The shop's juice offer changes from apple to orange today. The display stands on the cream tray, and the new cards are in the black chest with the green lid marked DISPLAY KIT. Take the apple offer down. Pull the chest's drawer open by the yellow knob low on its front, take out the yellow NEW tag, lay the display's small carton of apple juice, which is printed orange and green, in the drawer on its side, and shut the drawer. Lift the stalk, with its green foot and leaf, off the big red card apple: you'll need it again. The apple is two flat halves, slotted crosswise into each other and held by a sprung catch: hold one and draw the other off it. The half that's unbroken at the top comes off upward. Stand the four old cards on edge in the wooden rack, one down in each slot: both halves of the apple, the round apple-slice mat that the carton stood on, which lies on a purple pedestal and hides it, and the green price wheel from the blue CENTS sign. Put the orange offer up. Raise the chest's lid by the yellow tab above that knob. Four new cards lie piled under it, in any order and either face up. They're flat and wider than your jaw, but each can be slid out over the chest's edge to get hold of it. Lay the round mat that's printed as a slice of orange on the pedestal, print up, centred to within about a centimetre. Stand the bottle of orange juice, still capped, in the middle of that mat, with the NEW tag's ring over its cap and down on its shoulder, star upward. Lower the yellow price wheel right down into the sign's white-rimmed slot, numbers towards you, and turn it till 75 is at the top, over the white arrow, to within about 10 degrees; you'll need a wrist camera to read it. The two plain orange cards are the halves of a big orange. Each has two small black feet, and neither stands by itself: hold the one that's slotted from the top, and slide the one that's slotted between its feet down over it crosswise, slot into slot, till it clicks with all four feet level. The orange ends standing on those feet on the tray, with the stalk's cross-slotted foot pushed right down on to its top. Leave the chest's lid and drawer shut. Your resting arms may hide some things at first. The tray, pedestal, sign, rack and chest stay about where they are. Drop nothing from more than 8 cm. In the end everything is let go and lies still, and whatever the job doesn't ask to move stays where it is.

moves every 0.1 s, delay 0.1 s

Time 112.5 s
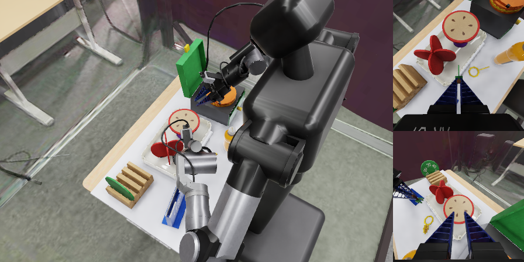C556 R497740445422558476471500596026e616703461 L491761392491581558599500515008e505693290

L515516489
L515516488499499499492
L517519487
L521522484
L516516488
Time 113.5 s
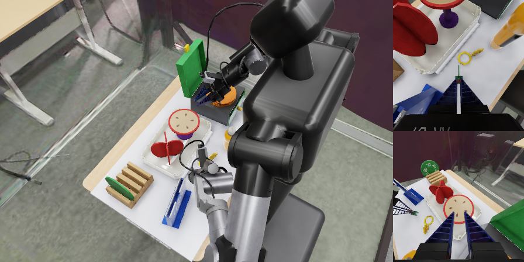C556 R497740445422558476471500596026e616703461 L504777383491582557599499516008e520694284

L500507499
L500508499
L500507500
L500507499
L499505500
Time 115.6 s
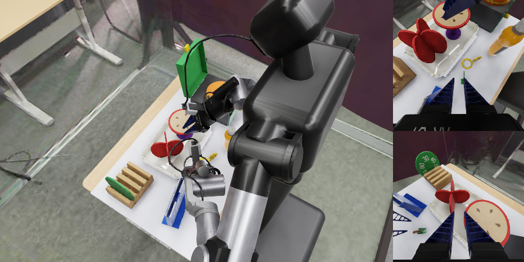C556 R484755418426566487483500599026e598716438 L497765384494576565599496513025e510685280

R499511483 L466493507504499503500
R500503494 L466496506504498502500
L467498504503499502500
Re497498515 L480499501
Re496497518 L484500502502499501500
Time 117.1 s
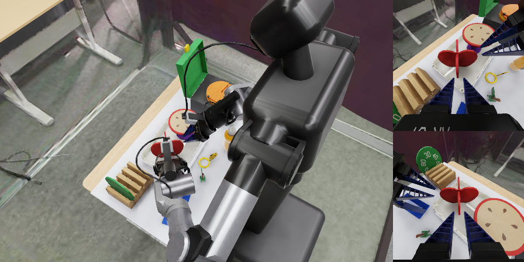C556 R484759412426566487483500599026e595715444 L471762391488566574599500516025e497681285

Re498498509
hold
hold
hold
R493506499 L498506506
R488510498501501501500 L497511512
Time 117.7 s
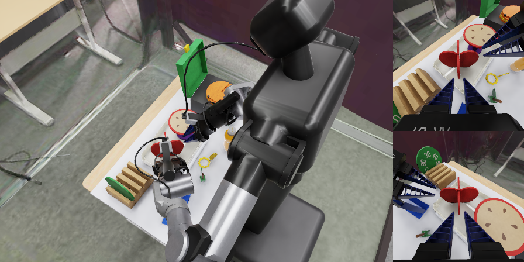C556 R483760412426566487483500599026e594714446 L470763392488566574599500517025e496682286

R488510497 L498511513
R493507496e490499504 L498507507
R494506498e490498507 L498506506
R494506499 L499506507
R494505499 L500506506
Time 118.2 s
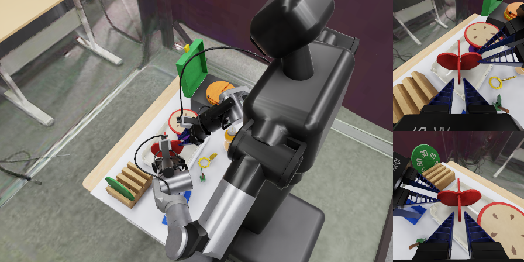C556 R479764411425565489484499599026e589714446 L469767396488566574599500517025e496686290

R494504499 L499505505
R495504499 L499505505
R495504499e491497506 L499504506
R495503498e490497508 L499505505
R497502499500499500474 L499503503500500500474
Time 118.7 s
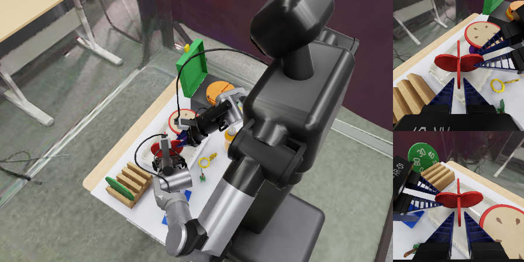C556 R476766411425565489485499599026e586714446 L469769399488566574599500517025e496689293

R500501500500499500474 L500501501500500500474
R500501500500500500488 L501500501500500500489
R500501500500500499495 L500500501500500500495
R501501500500500499494 L500500500501500500495
R501501500500500500494 L500500500501500500495
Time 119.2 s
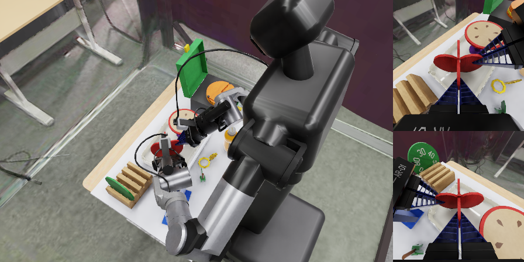C556 R475766411425565488484499599006e585713448 L469770399488566574599500517006e496690293

hold
hold
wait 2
L500492500
L500484500
L500467502
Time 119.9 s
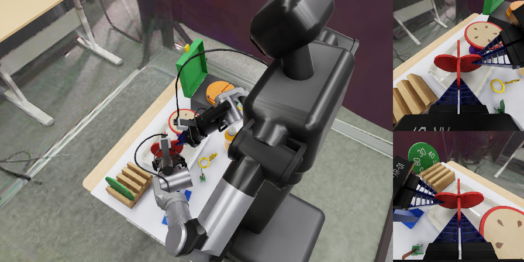C556 R475766411425565488484499599006e585713448 L469768399488566574599500517006e495688292

L500455502
L500450502
L501450501
L501451502
L501451502
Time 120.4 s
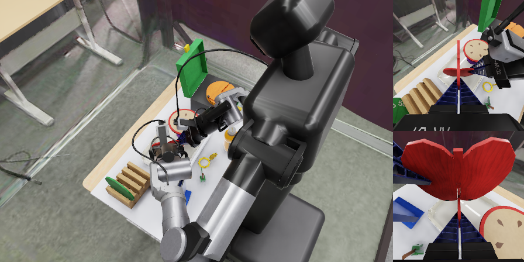C556 R475766411425565488484499599006e585713448 L469743399488566574599499517006e493678287

L500471502
L500490502
hold
hold
L487494497498496499495
L473489494496491498495
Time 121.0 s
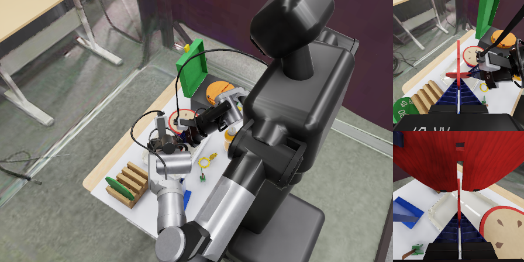C556 R475766411425565488484499599006e585713448 L468736399487567573598498519006e490672286

L465486494496490498495
L466492489494489496495
L465497484492487495495
L478499490495491497495
L481502488494491497495
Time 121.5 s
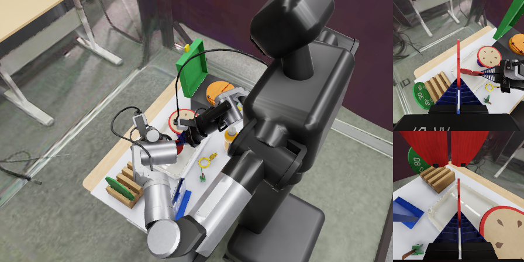C556 R475766411425565488484499599006e585713448 L453733394479575563593495537006e485668289

L479508482491487494495
L477509479491486493495
L480510478491486493495
L481511477490485494495
L483512478491485494495
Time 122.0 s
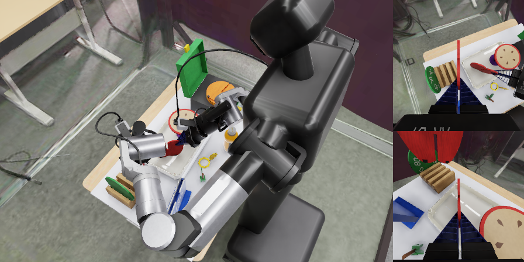C556 R475766411425565488484499599006e585713448 L443737383475586544581493559006e481668293

L483512478491485494495
L485512476490485494495
L487511477491485495495
L487511477491485495495e495509513
L491519485494490496495e499514511
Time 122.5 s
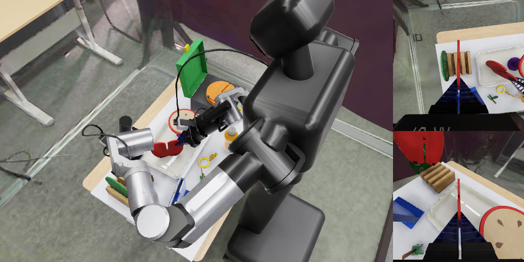C556 R475766411425565488484499599006e585713448 L434744369476595518559499581006e478670299

L495525494497495498495
L500518497
L501516498
L499518500
L502519499
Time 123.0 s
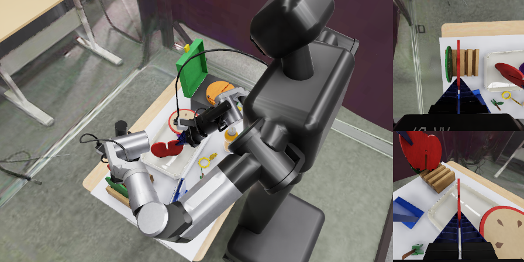C556 R475766411425565488484499599006e585713448 L433754367477596515555500584006e478675302

L501511500
L501509500
L500510500
L501510499
L501508500
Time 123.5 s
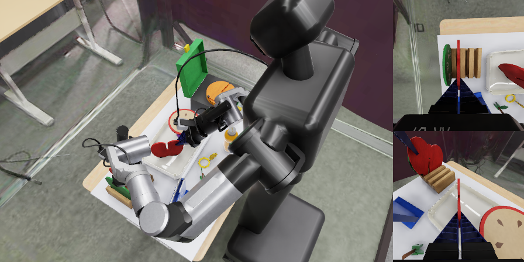C556 R475766411425565488484499599006e585713448 L433758367477596515555500584006e479678303

L501508500
L501508500
L501508500
L500506500
L501503500
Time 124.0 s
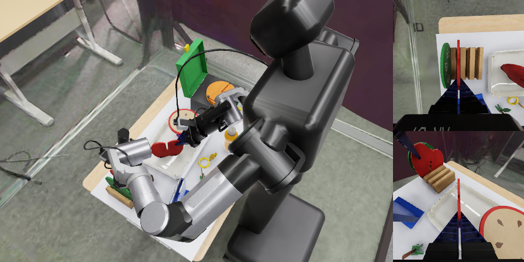C556 R475766411425565488484499599006e585713448 L433762367477596515555500584006e480680304

hold
hold
hold
R504485500502499505494 L500501500500500500514
R508471501504497511494 L500501500500500500513
R505469497502497512494 L500501500500500500509
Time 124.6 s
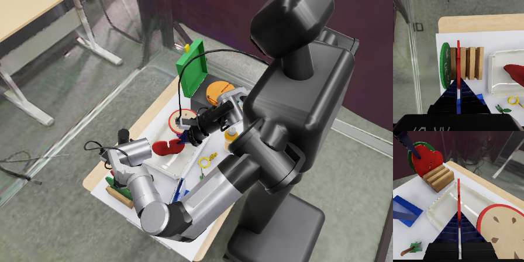C556 R477764412423563490483496599006e588713448 L433762367477596515555500584013e480679304

R504463500502497513494 L505483497
R505453504504497516494 L509465494
R503451514506498516494 L513459511503497497508
R502455522507499515494 L519464527505494494508
R502470529507500512494 L517470532506494495500
